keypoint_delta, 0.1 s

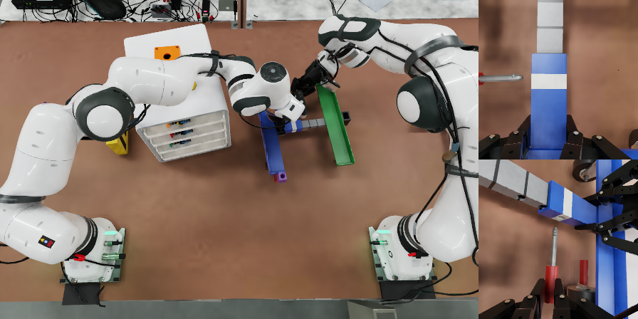R 200 975 623, -59 70 -40, -70 -69 -17, 15. L 149 978 500, 19 98 1, 14 -1 -99, 39. Camera 1039, 0 93 36, 100 1 0

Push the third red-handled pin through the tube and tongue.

R501490489485489503507510509 L501502501496500539507500461
